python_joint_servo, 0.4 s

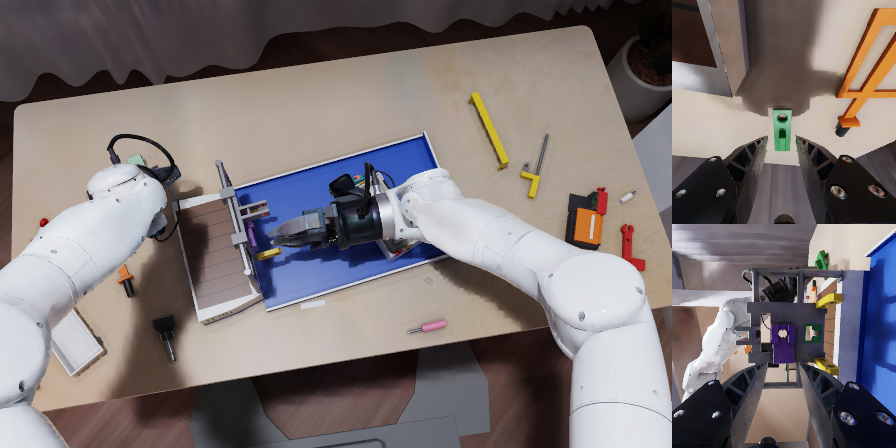R joints -26 -66 -20 -52 132 43 56, 440 67 142, -4 100 -1, 0 -1 -100, 38. L joints 0 -59 47 -62 32 -8 -30, 618 311 53, 52 18 -83, -32 95 1, 31. Camera 172 15 999, 31 -4 -95, -14 -99 0
right.servo_j([-0.447, -1.152, -0.343, -0.901, 2.298, 0.752, 0.984])
right.gripper.move(0.038)
left.servo_j([0.002, -1.029, 0.816, -1.090, 0.556, -0.137, -0.522])
left.gripper.move(0.031)

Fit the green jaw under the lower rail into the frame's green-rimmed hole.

right.gripper.move(0.037)
left.servo_j([0.058, -1.067, 0.814, -0.991, 0.562, -0.150, -0.469])
